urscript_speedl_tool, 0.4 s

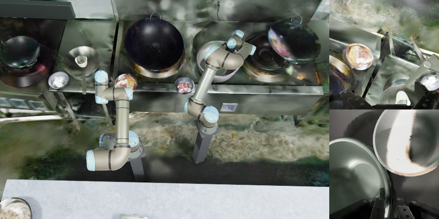R 510 2147 1632, -30 92 -25, 66 39 64, 10. L -418 1741 1152, -15 88 44, -94 1 -34, 88. Camera 2160, 0 88 48, 100 0 0

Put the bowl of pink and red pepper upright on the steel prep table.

speedl(in_tool([0.001, -0.001, -0.029, 0.00, 0.00, 0.00]), a=5) # right
rq_move(149) # right
speedl(in_tool([0.000, 0.000, 0.000, 0.00, 0.00, 0.00]), a=5) # left
rq_move(0) # left
